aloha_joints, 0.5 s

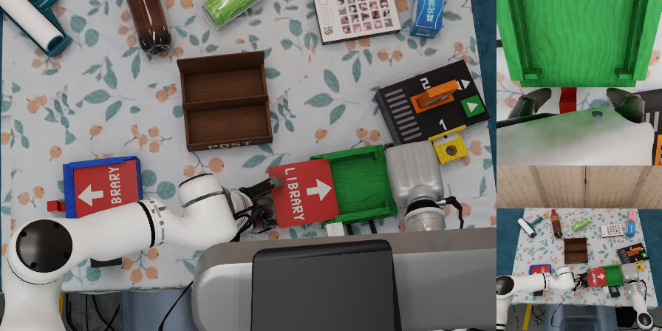R joints 2 -100 39 -103 130 -46 90, 367 -284 36, 1 1 -100, 99 10 1, 67, tips -8 61 130, -8 146 137, -14 92 79, -32 91 75, -51 96 71. L joints -85 -100 -34 -69 -87 50 2, 371 -78 55, 50 -82 -29, -13 26 -96, 3, tips -4 82 131, -2 112 137, 8 87 85, 26 89 81, 44 95 78. Camera 203 -7 1102, 19 -1 -98, -8 -100 0
[-1.476, -1.745, -0.590, -1.202, -1.522, 0.866, 0.030, 0.03, -0.004, 0.082, 0.131, -0.002, 0.112, 0.137, 0.008, 0.087, 0.085, 0.026, 0.089, 0.081, 0.044, 0.095, 0.078, 0.031, -1.745, 0.673, -1.791, 2.265, -0.806, 1.578, 0.70, -0.008, 0.061, 0.130, -0.008, 0.146, 0.137, -0.014, 0.092, 0.079, -0.032, 0.091, 0.075, -0.051, 0.096, 0.071]

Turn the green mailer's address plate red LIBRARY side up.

[-1.514, -1.785, -0.609, -1.139, -1.536, 0.865, 0.042, 0.00, -0.004, 0.082, 0.131, -0.002, 0.112, 0.137, 0.008, 0.087, 0.085, 0.026, 0.089, 0.081, 0.044, 0.095, 0.078, 0.030, -1.745, 0.671, -1.789, 2.264, -0.804, 1.579, 0.78, -0.008, 0.061, 0.130, -0.008, 0.146, 0.137, -0.014, 0.092, 0.079, -0.032, 0.091, 0.075, -0.051, 0.096, 0.071]
